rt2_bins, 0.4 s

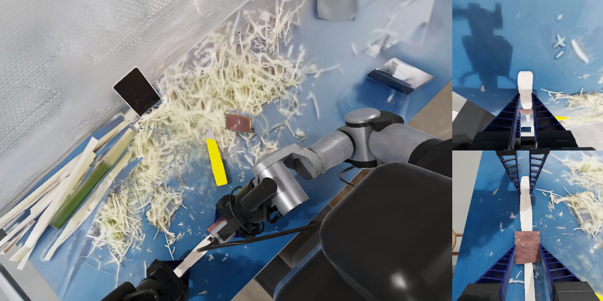R 212 138 15, 1 62 -79, 100 -1 1, 51. L 211 282 13, 0 -37 -93, 100 -1 0, 26. Camera 231 95 979, 13 -11 -98, -69 -72 -1

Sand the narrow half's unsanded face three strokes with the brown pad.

0 128 130 126 128 128 128 231 128 128 128 128 128 128 255
